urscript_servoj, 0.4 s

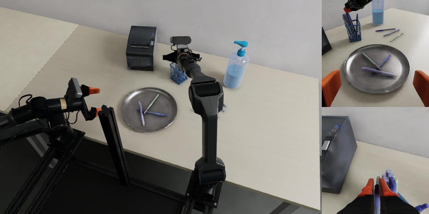R joints 19 122 -87 -7 4 13, 522 -17 167, 77 39 -51, 43 -90 -4, 8. L joints -45 6 -5 1 23 -1, 127 177 190, 68 -66 -31, -70 -71 -3, 98. Camera -398 -278 1019, 56 21 -80, 36 -93 0
servoj([0.3398, 2.1265, -1.5220, -0.1224, 0.0646, 0.2251]) # right
rq_move(234) # right
servoj([-0.7887, 0.0973, -0.0940, 0.0125, 0.4013, -0.0179]) # left
rq_move(4) # left

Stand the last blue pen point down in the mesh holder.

servoj([0.3399, 2.1268, -1.5220, -0.1262, 0.0646, 0.2283]) # right
rq_move(200) # right
rq_move(0) # left
